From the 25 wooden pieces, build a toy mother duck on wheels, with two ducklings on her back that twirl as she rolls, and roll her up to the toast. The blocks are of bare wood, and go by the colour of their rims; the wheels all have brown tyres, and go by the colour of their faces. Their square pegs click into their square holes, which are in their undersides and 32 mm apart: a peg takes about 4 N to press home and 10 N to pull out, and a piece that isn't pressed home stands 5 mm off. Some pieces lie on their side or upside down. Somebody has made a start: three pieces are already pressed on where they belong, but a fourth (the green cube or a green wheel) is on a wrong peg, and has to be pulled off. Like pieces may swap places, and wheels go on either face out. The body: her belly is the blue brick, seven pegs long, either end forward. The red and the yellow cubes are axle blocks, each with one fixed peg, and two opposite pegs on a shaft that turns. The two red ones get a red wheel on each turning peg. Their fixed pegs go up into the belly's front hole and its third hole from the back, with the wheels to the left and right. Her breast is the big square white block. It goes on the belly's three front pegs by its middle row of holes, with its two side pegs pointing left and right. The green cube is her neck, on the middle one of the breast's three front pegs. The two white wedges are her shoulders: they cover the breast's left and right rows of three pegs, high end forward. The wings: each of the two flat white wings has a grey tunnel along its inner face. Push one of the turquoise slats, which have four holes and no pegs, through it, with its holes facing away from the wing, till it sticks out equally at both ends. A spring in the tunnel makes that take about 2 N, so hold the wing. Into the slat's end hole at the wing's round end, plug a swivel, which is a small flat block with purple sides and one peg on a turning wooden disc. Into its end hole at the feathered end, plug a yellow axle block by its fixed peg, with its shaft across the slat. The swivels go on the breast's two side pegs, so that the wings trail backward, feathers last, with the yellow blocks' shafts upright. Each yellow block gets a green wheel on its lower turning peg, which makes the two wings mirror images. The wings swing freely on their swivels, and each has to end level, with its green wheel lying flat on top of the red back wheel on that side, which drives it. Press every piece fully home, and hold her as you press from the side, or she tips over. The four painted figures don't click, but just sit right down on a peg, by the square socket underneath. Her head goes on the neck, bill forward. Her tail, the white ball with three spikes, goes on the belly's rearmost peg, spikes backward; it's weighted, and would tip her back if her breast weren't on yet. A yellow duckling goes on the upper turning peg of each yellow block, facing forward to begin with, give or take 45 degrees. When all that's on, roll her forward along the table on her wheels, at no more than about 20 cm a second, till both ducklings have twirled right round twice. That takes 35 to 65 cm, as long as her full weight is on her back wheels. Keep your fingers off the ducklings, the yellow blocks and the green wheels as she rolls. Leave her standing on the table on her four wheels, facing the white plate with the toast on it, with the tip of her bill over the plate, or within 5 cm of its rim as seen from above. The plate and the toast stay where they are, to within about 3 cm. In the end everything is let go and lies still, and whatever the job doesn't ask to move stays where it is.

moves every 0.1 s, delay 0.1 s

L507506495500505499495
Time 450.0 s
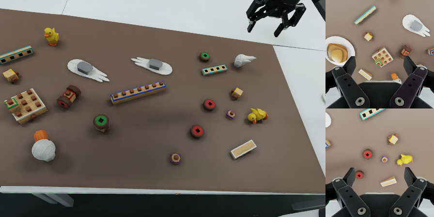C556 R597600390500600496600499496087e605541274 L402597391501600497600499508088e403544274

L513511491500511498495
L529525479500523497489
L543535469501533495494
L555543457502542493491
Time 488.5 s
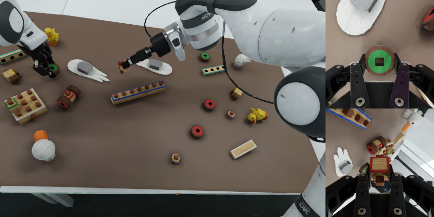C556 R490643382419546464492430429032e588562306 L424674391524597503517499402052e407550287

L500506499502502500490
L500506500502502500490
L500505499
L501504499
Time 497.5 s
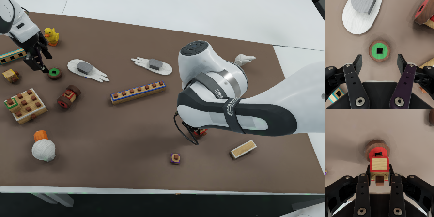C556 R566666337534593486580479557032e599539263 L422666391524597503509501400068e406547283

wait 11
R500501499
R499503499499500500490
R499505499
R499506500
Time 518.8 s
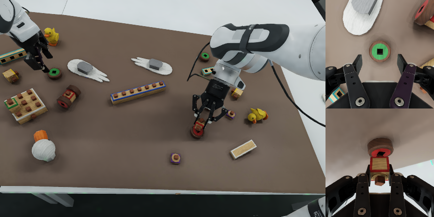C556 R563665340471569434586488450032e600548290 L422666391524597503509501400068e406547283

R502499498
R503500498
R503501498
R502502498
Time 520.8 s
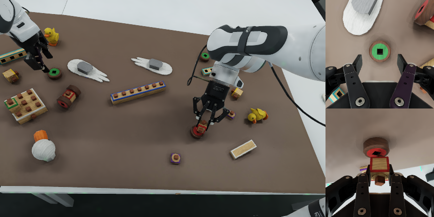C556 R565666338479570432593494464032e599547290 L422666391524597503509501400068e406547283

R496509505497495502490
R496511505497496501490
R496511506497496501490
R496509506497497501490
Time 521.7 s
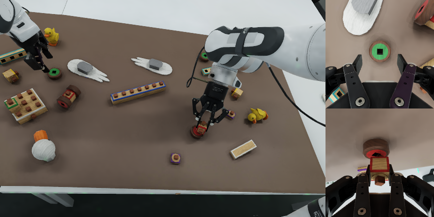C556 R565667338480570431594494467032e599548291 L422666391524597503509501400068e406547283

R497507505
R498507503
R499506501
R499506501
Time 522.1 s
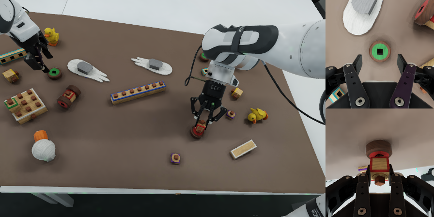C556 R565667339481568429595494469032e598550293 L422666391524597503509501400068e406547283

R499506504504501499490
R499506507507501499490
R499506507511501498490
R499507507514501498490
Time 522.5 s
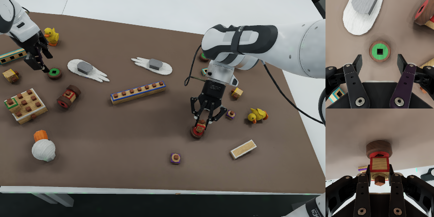C556 R565667340482569430595494470032e598549293 L422666391524597503509501400068e406547283

R499506502516501498490
R500505496517501498490
R502505493517502498490
R503505493518502498490
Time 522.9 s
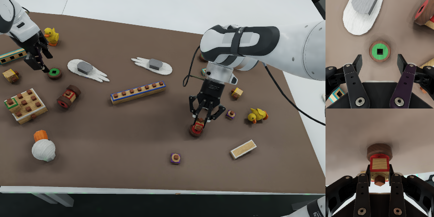C556 R564668341483576437595497471032e598547289 L422666391524597503509501400068e406547283

R503505492518503498490
R503506492518502497490
R503505492514503498490
R503505493510503498490
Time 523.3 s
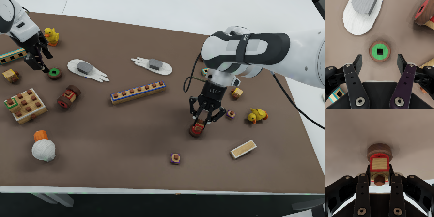C556 R563668340484583447596500471032e599544282 L422666391524597503509501400068e406547283

R503504494507503498490
R503504494505503498490
R503504494504503498490
R503503494504503498490
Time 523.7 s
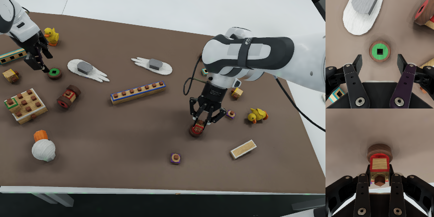C556 R563668340484585449596500471032e599543279 L422666391524597503509501400068e406547283

R503503494504503498490
R503503494504503498490
R503503494504503498490
R503503494504503498490
R503503494504503498490
R503503494504503498490
R503503494504503498490
R503504495506503498490
R502505495508503497490
R501505496509503497490
R501506496511503496490
R500506497511504496490
R501506496511504496490
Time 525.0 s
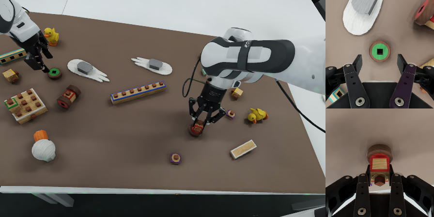C556 R563669341486588454596500472032e599542277 L422666391524597503509501400068e406547283

R502510496509504497490
R504514495507503497490
R506517495506503497490
R506520495505503497490
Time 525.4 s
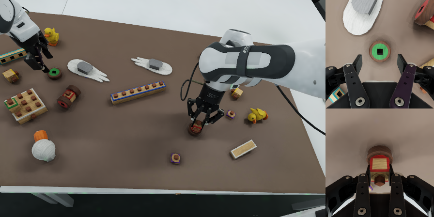C556 R562670341487590457596500472032e600542275 L422666391524597503509501400068e406547283

R507523495505504497490
R507526496505504497490
R507529496505504497490
R508532496505504497490
R508533496505504497490
R507533496506504500490
R507533497507504503490
R507533496505504500490
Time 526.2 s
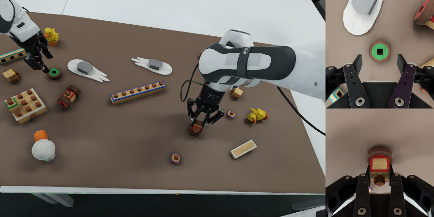C556 R562670341487590459596501472032e600541275 L422666391524597503509501400068e406547283

R508533496504504496490
R508532496502504493490
R509532496501504490490
R509532496502503493490
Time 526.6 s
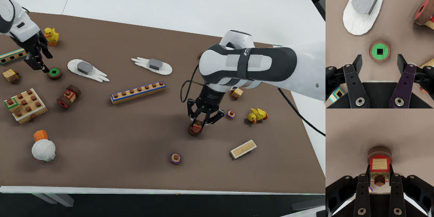C556 R562670341489591460596499471032e600541274 L422666391524597503509501400068e406547283

R508532496503503499490
R508532496502503500490
R508532496502503500490
R508532496502503500490
R508532496502503500490
R508532496502503500490
R508532496502503500490
R508532496502503500490
R508532496502504500490
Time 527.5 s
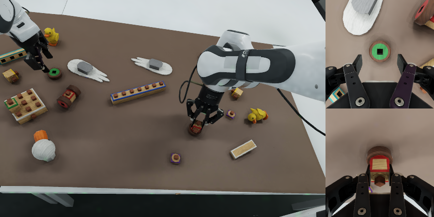C556 R562670341490591460596498472032e599541274 L422666391524597503509501400068e406547283

R507528496502503500490
R507525497502503500490
R505515497
R504506498501502500490
R501496499501500500490
R497486500
R481478500501494500490
R466472500502490500490
R445472500503479500490
R431476500504471499490
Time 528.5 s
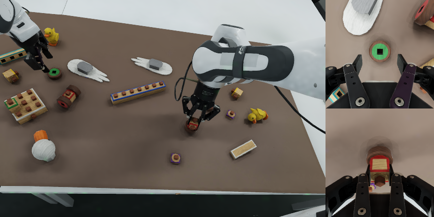C556 R554665342494592461598499482032e597542275 L422666391524597503509501400068e406547283

R422484501503460499490
R418492503502453499490
R418498506499449498490
R418500509497447498490
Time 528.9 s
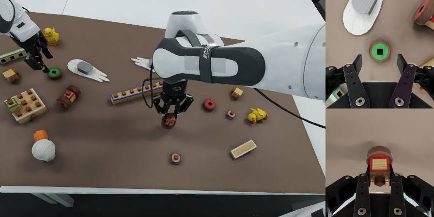C556 R529661341512594467596498529032e588546280 L422666391524597503509501400068e406547283

R418500510496453497490
R417499511495459497490
R430498511495471498490
R442497510496480498490
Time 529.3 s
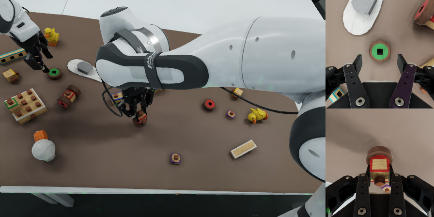C556 R504662341529592474571497570032e574556291 L422666391524597503509501400068e406547283

R464498509497489499490
R481499507498495499490
R493503504
R499506502
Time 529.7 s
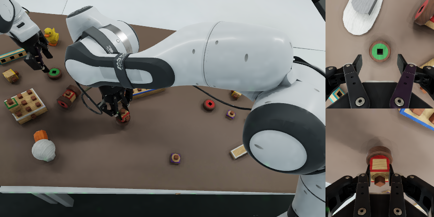C556 R495665344533591474565499576032e566565296 L422666391524597503509501400068e406547283

R501505500
R501504499
hold
R499497501
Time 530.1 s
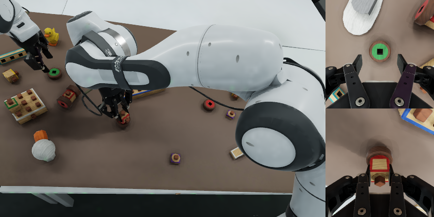C556 R496668343534590473565499576032e565567298 L422666391524597503509501400068e406547283

R498495501
R498494501
R498494501
R498494501
R499494500
R500494499
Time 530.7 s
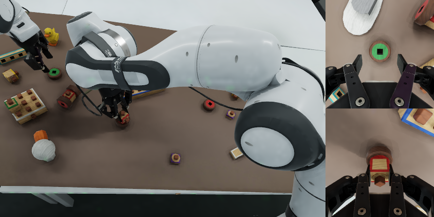C556 R495669344533590473565499576032e565567298 L422666391524597503509501400068e406547283

R501495498
R502495498
R502496498
R503498498
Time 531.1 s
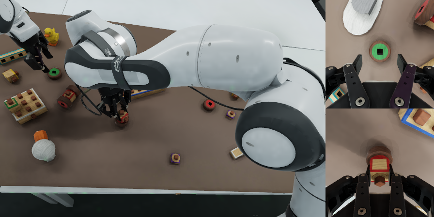C556 R494667344533591474564499577032e565567298 L422666391524597503509501400068e406547283

R503499498
R504501497
R503501498
R503501498
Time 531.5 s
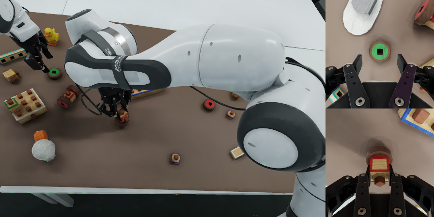C556 R495667344533591474564498577032e565566297 L422666391524597503509501400068e406547283

hold
hold
hold
hold
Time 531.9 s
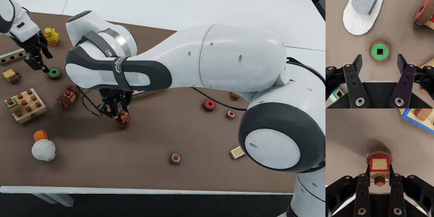C556 R495667343533591474564498577032e565566297 L422666391524597503509501400068e406547283

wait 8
R499503501
R499506501500500501490
R499506501
R499508501
R500509501
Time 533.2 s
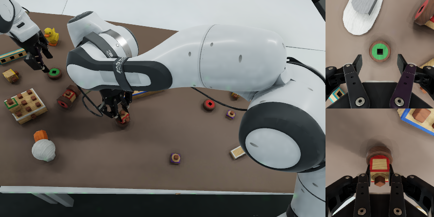C556 R495668344533591475565498576032e566566297 L422666391524597503509501400068e406547283

R499508501
R499506501
R498504501
R498503501
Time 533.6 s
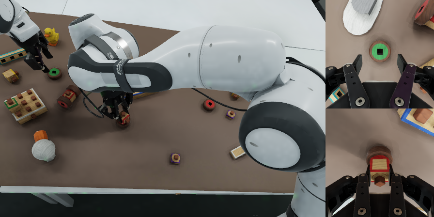C556 R496670344532591475565498576032e566566297 L422666391524597503509501400068e406547283

R498503501
R498503501
R498503501
R498503501
R498503501
R498502501
R498501501
R498501501
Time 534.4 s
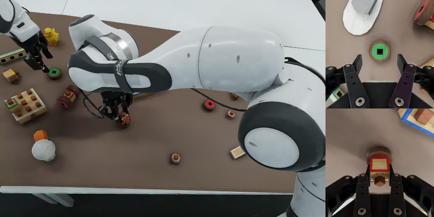C556 R496670344532591475565498576032e565566297 L422666391524597503509501400068e406547283

R498501501
R498501501
R498501501
R499500501
R500500500
R501500500500500500516
R501500499500500500516
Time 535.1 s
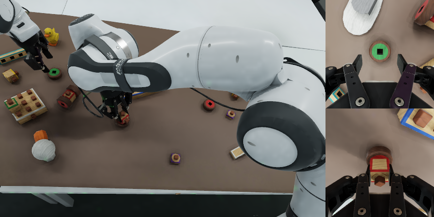C556 R495670344532591475565498576032e565567298 L422666391524597503509501400068e406547283

R501500499500500500516
R501500499500500500510
hold
R501498500
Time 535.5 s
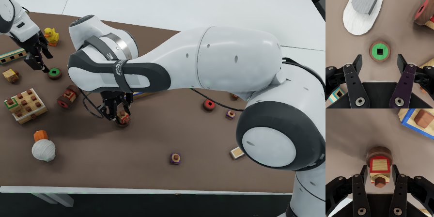C556 R495671344532591474565499576048e565567298 L422666391524597503509501400068e406547283

R501497500
R501497500
R501497500
R501497500
R501498500
R501498499
R501498499
R501498499
R501498499
R502499499
R502499498
R502500498
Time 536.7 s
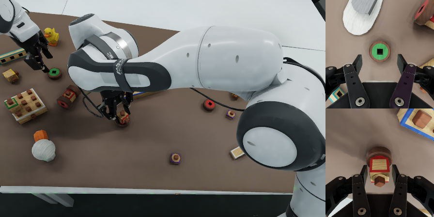C556 R495670345532591475565499576048e565567298 L422666391524597503509501400068e406547283

R502500498
R502501498
R502501498
R502500499
R501500499
hold
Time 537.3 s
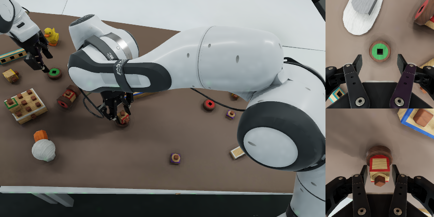C556 R496670344532591474565498576048e565566297 L422666391524597503509501400068e406547283

hold
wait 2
R498497502
R496493503
R494480505
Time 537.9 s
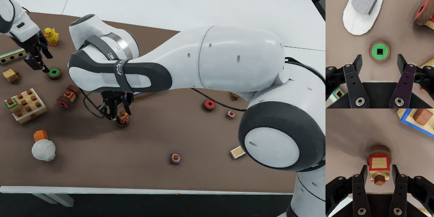C556 R496670344532591475565498576048e566566297 L422666391524597503509501400068e406547283

R492469508
R504459512499502500518
R517454516498504499518
R541458521496508499525
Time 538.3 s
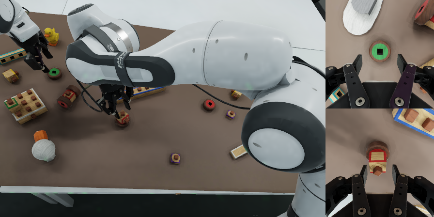C556 R496661347531592476566497575061e568564297 L422666391524597503509501400068e406547283

R559463524494512500512
R573473525490517500508
R580481522488522500500
R582490520486526499500
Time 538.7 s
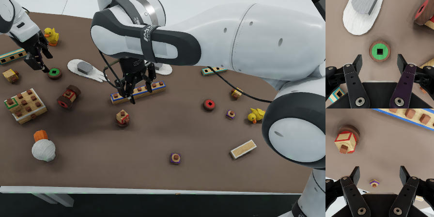C556 R517651358529590468576499565073e576560298 L422666391524597503509501400068e406547283

R580495519485528498500
R578497518484530498500
R575498519484531498500
R570506521485529498500
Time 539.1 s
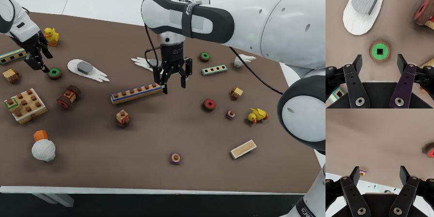C556 R545650366520584449591503541073e586559302 L422666391524597503509501400068e406547283

R565514523485528497500
R558530525486524497500
R552542527487521497500
R542547526489517497500
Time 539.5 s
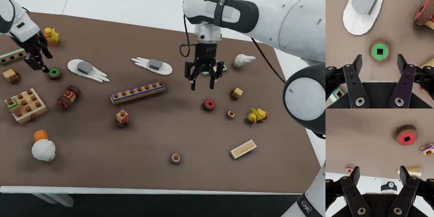C556 R570655372509577437598502517073e594563309 L422666391524597503509501400068e406547283

R534545525490514498500
R518533518492510499500
R505521513494507500500
R495513505496504500500
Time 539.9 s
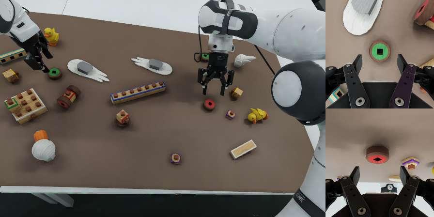C556 R583668376505572431600500507073e598571317 L422666391524597503509501400068e406547283

R489509498497503500500
R488508496498503501500
R488509494498503501500
R488508496
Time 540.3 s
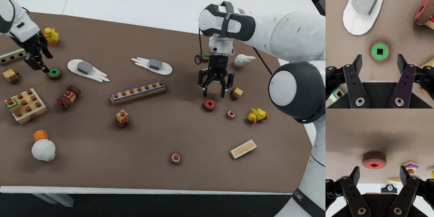C556 R583670375504571430600500507073e598572318 L422666391524597503509501400068e406547283

R488505498
R488503500
R488502501
R488502501
